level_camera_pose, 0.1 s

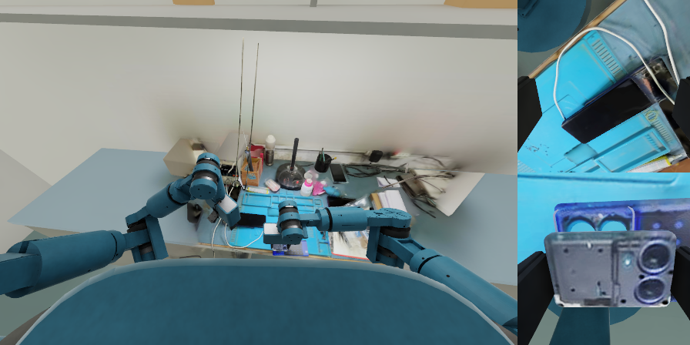R 82 749 274, 0 100 0, 100 0 -3, 61. L -129 606 316, 0 100 0, -72 0 69, 72. Base. Head 0 48. Camera 782, -1 74 68, 100 1 0
R521687318500600500600500497061 L468651329500600500428500569072 B500500500 E500500

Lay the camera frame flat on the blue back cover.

R521688317500600500600500497056 L468652329500600500428500569072 B500500499
